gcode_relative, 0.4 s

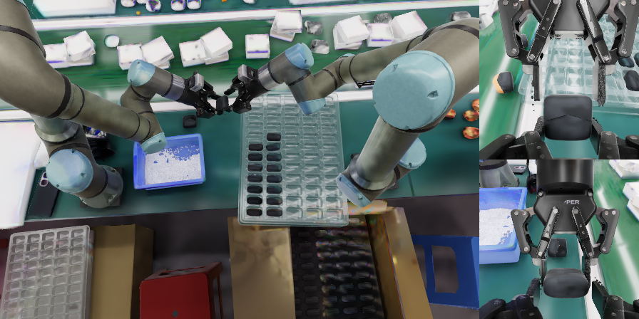R 250 22 120, 0 72 -70, 100 -1 -1, 61. L 250 53 91, 0 -71 -71, -100 0 0, 53. Camera -270 -2 1022, 32 0 -95, -6 -100 -1

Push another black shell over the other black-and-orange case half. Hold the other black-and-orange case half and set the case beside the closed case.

T1 G91 G1 X-7.4 Y-12.4 Z5.4 A-3.7 B-4.4 C4.6 S60.6
T2 G91 G1 X0.2 Y3.9 Z-5.4 A4.1 B-4.8 C-5.6 S12.5
